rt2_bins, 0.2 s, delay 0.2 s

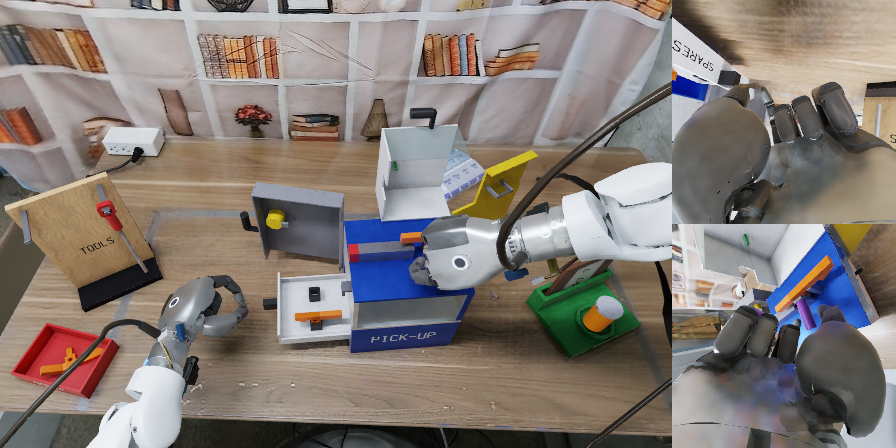R 478 -88 242, 71 7 -70, 9 -100 -1, 34, tips -57 -135 238, -53 -177 238, -21 -135 138, -1 -137 134, 13 -143 127. L 493 236 79, 36 -54 -76, 82 57 -1, 0, tips -55 162 209, -56 169 211, -33 154 123, -15 157 118, 1 164 112. Camera 107 65 789, 63 0 -78, 0 -100 0

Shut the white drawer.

0 119 127 144 136 134 123 160 128 128 128 128 128 128 128 128 128 128 128 128 128 128 128 130 107 123 128 128 128 255 128 128 128 128 128 128 128 128 128 128 128 128 128 128 128
